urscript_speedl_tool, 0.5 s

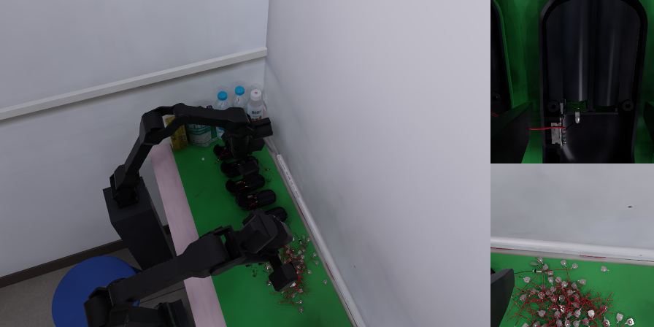R 108 888 343, 70 64 31, 41 -1 -91, 86. L -10 1133 742, 2 100 1, 43 0 -90, 65. Camera 1166, 1 83 55, 100 -1 0

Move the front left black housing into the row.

speedl(in_tool([0.000, 0.000, 0.000, 0.00, 0.00, 0.00]), a=5) # right
rq_move(0) # right
speedl(in_tool([0.001, 0.001, -0.054, 0.00, 0.00, 0.00]), a=5) # left
rq_move(61) # left
